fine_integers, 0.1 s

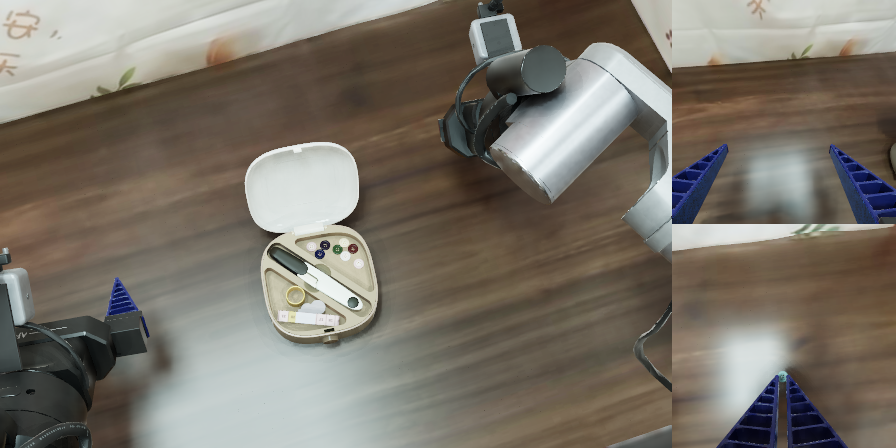R 514 -250 46, 51 -5 -86, -10 -100 0, 10. L 439 218 115, 81 -13 -57, -14 -99 2, 103. Camera 153 38 881, 34 -11 -94, -31 -95 0
51405,-25019,4569,30012,-1450,8331,969,43944,21798,11470,27027,-1820,14176,10340

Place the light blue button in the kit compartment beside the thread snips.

50587,-23271,4973,30120,-837,8360,304,43944,21798,11470,27027,-1820,14176,10340
